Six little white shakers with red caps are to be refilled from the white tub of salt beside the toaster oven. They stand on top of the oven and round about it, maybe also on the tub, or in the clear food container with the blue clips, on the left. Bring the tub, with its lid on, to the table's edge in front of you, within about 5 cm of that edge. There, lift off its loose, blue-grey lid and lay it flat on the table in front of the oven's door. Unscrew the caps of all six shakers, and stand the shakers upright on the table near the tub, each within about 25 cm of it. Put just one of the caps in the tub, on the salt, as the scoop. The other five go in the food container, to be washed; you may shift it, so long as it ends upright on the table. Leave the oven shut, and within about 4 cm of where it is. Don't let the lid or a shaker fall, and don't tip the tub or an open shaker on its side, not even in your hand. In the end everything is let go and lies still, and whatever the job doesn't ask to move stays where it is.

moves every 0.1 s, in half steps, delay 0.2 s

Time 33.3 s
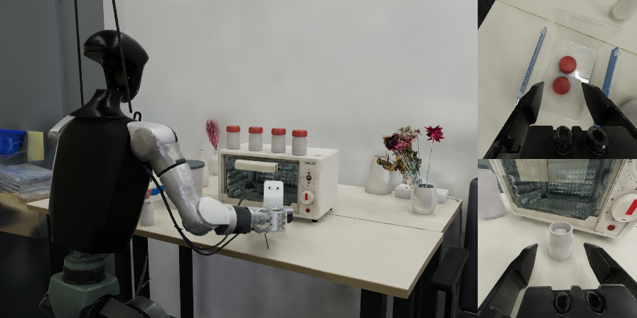C510 R521592552504524597600501496064e482572483 L422587630513580559598498480055e388558574

R427434562490496503461 L533476465517588480514
R411458578487496504474 L540472460518590478509
R392488590487496504482 L550466453518590478510
R384510590487496504495 L554466450518590478506
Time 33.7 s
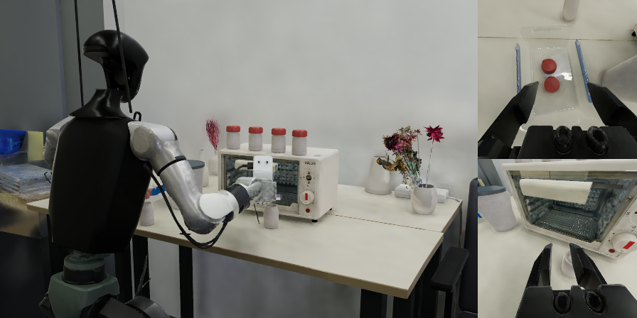C510 R513578558502528596600500498017e484569480 L425582624549572549577491437072e376553572

R379528588487496504494 L560468450517592480500
R380536587486498502500 L557474453517590482500
R392540577487498500500 L551480461516582485500
R402538570487498500500 L543488464515576487500
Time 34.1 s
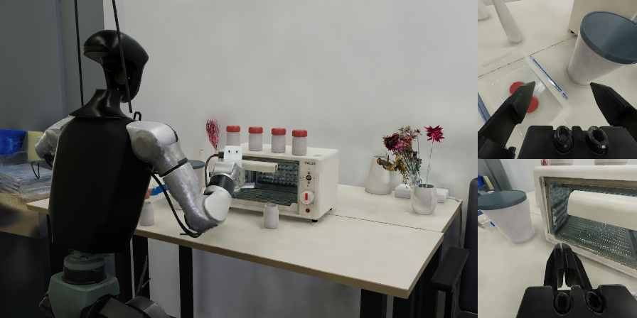C510 R492578575498533595600502501000e483573492 L436577615578559518530490405080e374549572

R431532548489500497500 L528494477512554492500
R450526534491500499500 L514498485509536495500
R478516515 L503498495504516499500
R488508508 L501496502501506497500
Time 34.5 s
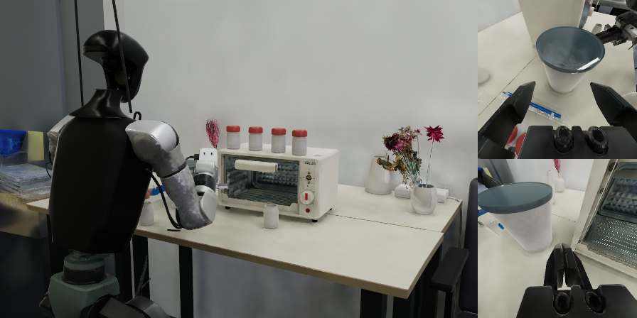C510 R476582587497537593600502503000e477576504 L444574608584552488487497401080e381550575

R497502503 L498496507
R497500503 L500494506
R497500503 L500492506
R497500503 L500492506
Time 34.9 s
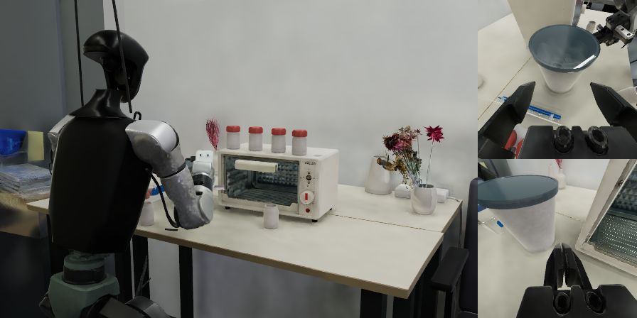C510 R475584588497539592600501503000e476576505 L444575608583553483482498402080e383550576

R496500501 L500492506
L501494504
L501496502
hold
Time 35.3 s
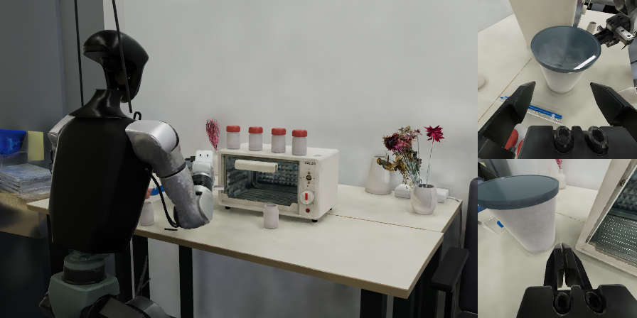C510 R475584588497539592600501503000e476576506 L444574608584552484482498402080e383550576

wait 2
R500500506 L503506497
R499502511 L507512496
R501506525 L515530493501500502500
R502510533 L520546490501500504500
R496512541 L523556487500500508500
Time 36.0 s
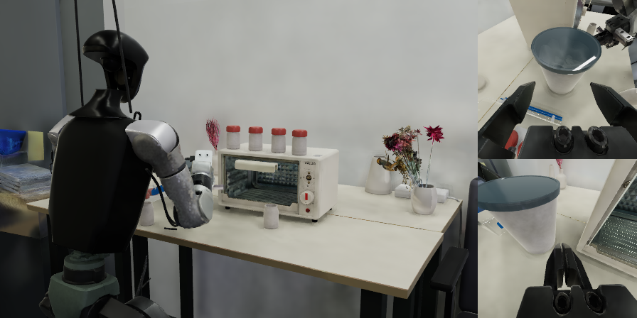C510 R474584589497539592600501503000e475576507 L445575608584551484482499402080e384551576

R492514542 L526558488500500508500
R487510538501498502500 L529546485500502506500
R480506529 L529534485
R476502518501496502500 L526518482501506502500
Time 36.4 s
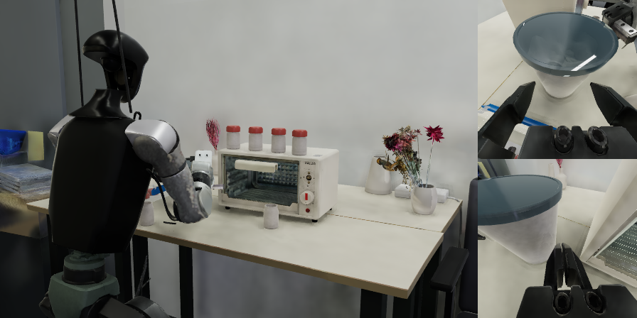C510 R473585596497539592600501502000e475575512 L450582606583553483482498402080e386554576

R474500512501494502500 L528508470497510499500
R468494504504490505500 L527504460495514497500
R463488501506486506500 L527500452494518495500
R460484485507482508500 L527500437492520494500
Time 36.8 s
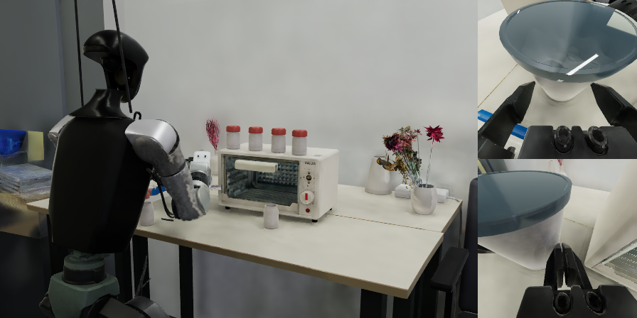C510 R473586599499540592600501501000e473574514 L453585605583554485483499401081e388556575

R458484473507478508500 L524498423491522492500
R459484456505474509500 L522498409491522492500
R461482449505472511500 L519496400492522494500
R464480438505470511500 L521494391492524494500
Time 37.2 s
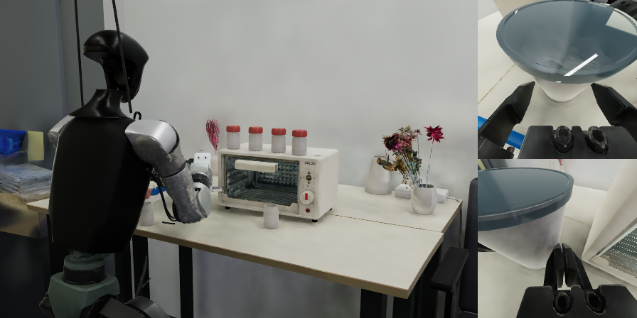C510 R473587595497540592600500503000e475575511 L454585602583553484482500402082e386556575

R467478433505468511500 L520494387489524493500
R468476424507466508500 L517492380489526493500
R469474420507464510500 L514492376489526493500
R470472417509464510500 L513490372491526492500e485524478
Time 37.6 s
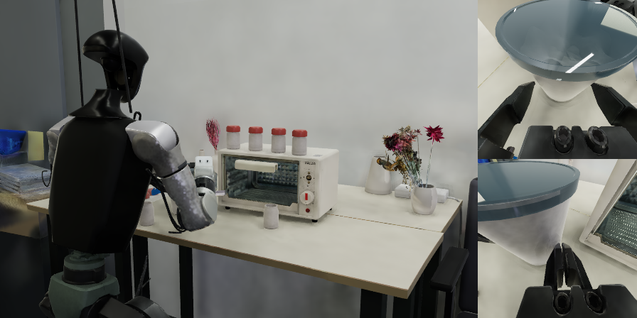C510 R474588581486543589599500515000e479575498 L455585588582553479476499403082e381558572

R474470416509464510500 L515490374491526492500e489528478
R476468417511464509500 L512488375491526492500
R476466417511464509500 L510490376493526492500
R480466420513466507500 L508488378491524492500
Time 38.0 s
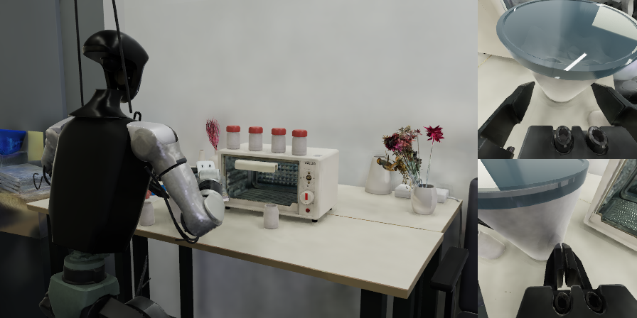C510 R474589566475546585596501528000e482572485 L455585575581552473470497405082e377560569

R483466424513468507500 L509486380491524492500
R484466434514472506500 L508486391491522492500
R485468444514476504500 L506486398489520491500
R486470460514480504500 L507486414489518491500
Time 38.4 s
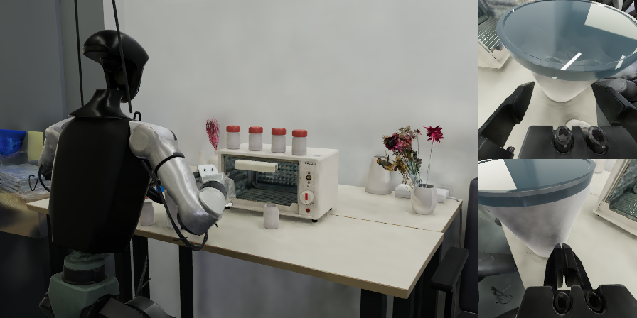C510 R474588549461546580590503543000e482565471 L456585559579552467463498407082e376562567

R485472471513484502500 L506486425489516493500
R486474483511486503500 L503486441491514492500
R487476491511488503500 L501486449491514492500
R490478495509490503500 L497488463491512492500
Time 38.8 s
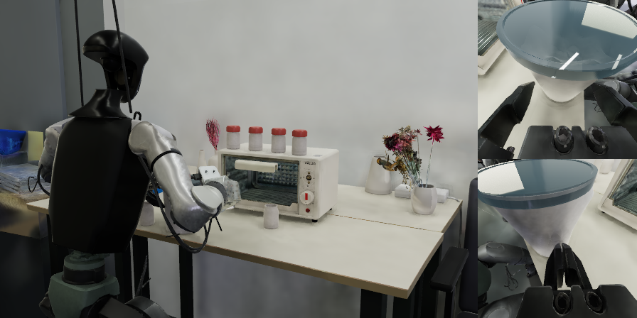C510 R474588543457545578588503547000e480562465 L456585553578552466461498408082e377563566

R496482495509494503500 L493490471492510494500
R503486491507496502500 L488492481494508495500
R511492488 L486494490497506497500
R519498486501502502500 L485498500499502498500
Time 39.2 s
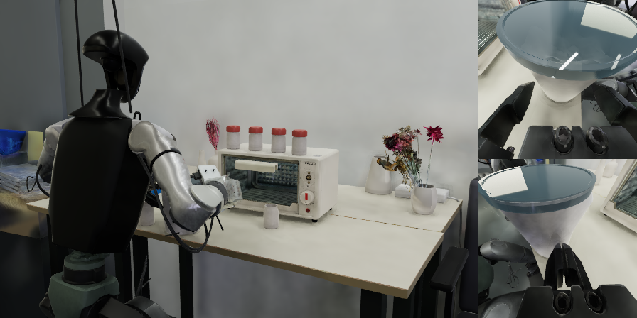C510 R473586542454543577586502551000e480561464 L456585552578551465460497408082e376563565

R523504487496506501500 L486504510503498501500
R519504488496506501500 L489508512503496503500
R515504489 L492508509503496501500
R516496485 L489502505
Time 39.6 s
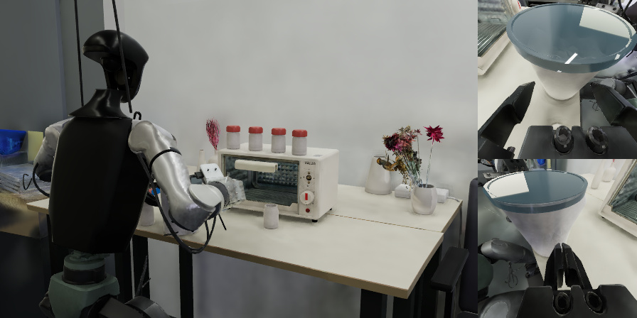C510 R475585541453542578586501551000e479561464 L454584553578551465460499408081e373561565

R519488481 L485498505
R515464472501504502514 L479484515
R510444465503504503508 L475470522
R491424469516504510536 L481460541497498497500
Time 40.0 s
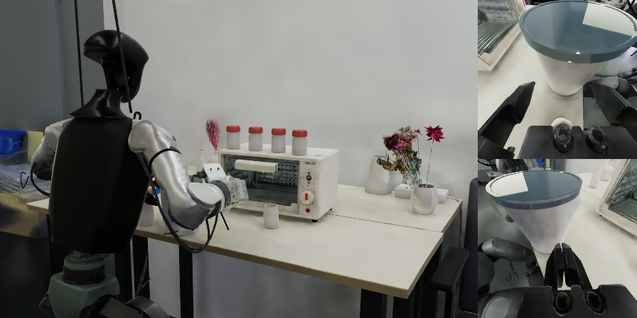C510 R477583538454542578586501550003e478559462 L451583556579552467461500408081e372559565

R477416480528504516531 L487456554495492491500
R474430491531504518540 L499458557492482480481
R480450496528502515523 L506458555490474468481
R491474497515502508511 L510464545488470462474
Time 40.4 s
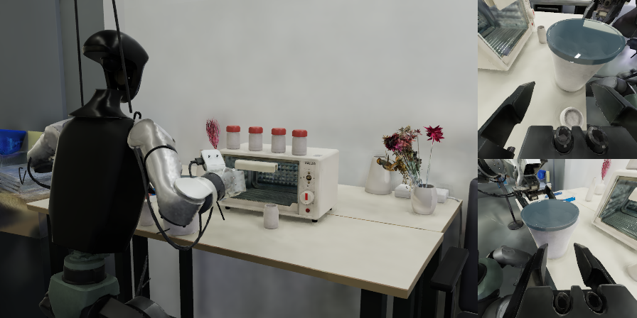C510 R474572535453531583587501549042e475557458 L449577563581549468464500407078e369556565

R496490495506502505500 L512466540489468459484
R500500494 L508476527492474469485
R503500495 L503484518493482479493
R505502494 L500496508497490490500
